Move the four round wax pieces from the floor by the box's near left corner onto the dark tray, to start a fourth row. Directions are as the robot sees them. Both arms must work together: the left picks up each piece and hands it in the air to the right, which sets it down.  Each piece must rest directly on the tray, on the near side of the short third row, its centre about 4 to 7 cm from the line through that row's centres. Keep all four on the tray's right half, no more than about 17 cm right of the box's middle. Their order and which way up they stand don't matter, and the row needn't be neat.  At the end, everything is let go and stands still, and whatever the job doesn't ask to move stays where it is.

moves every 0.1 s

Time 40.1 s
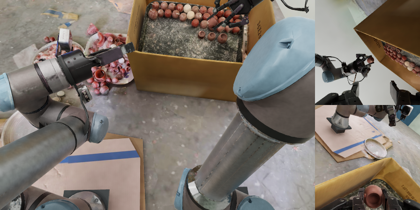C567 R544623377430568480440457567031 L479606339583514554454570554057

R607546556517527439490
R599557553516525443490
R592566550515524446490
R572571542513520454490
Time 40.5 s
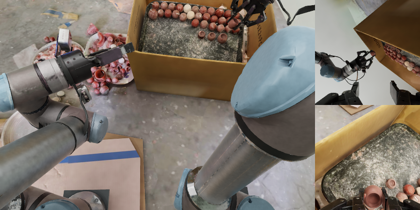C567 R568637390469595501438479576031 L479606339583514554454570554057

R555575535511517461490
R536562525508512472490
R521549516506509481490
R511531509504505489490
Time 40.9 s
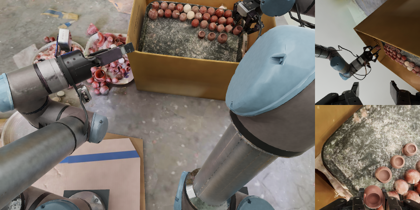C567 R578653396495599511443488581031 L479606339583514554454570554057

R506518505502503494490
R503509502501502497490
R501504501
R501502501
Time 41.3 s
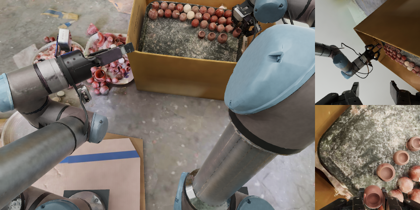C567 R579656397499599512444489582031 L478606339583514554454570554057

hold
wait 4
R500511502
R501522503
R501532504
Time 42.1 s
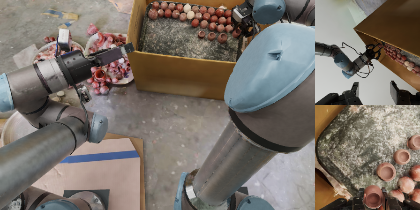C567 R579658398500599512445489583031 L479606339583514554454570554057

R501539504
R500534504
R500527503
R500518502
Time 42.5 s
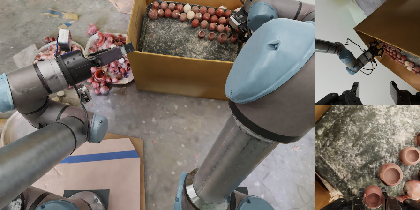C567 R579666399500599512445489583031 L479606339583514554454570554057

R500511501
R500505500500499500514
R500502499500499500511
R500496499500499500511
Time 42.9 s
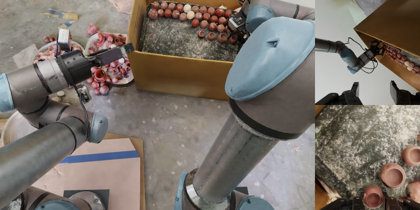C567 R579668399500599512444489582033 L479606339583514554454570554057

R500491498500500500511
R500474496500500500507
R500456494
R501436493
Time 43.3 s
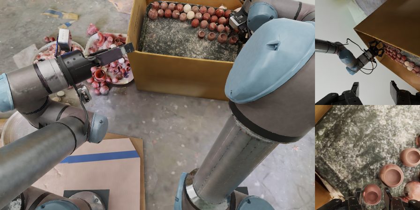C567 R579664398499599512444490582042 L479606339583514554454570554057

R501423491
R502419490
R501418489
R501433491
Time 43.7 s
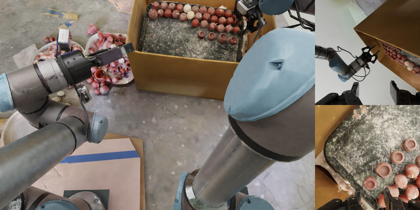C567 R579647396499599512444490582042 L479606339583514554454570554057

R501448493
R501465495
R501478497
R501486498
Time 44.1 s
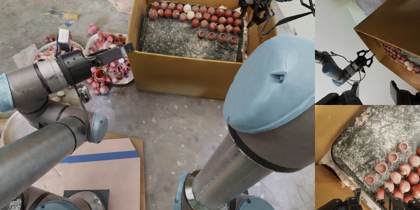C567 R579638395499599512444490582042 L479606339583514554454570554057

R501491499
R500494499
R500497499
hold
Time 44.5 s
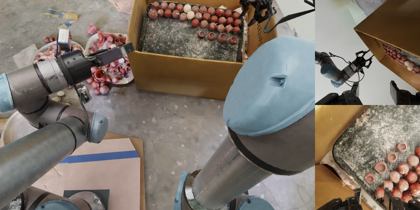C567 R580636395500599512444490582042 L479606339583514554454570554057

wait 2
R500502500
R500503501
R500502501
R500502500
R500503500
R500503500
R500503500
R500502500
R500502500
R500502500
R500502500
R500502500
R500502500
R500502500
hold
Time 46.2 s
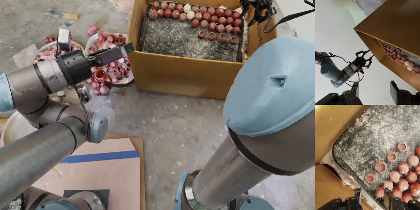C567 R580636395500599512444489582042 L479606339583514554454570554057

hold
hold
hold
hold
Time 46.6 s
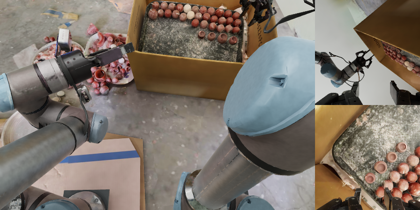C567 R580636395500599512444489582042 L479606339583514554454570554057

done
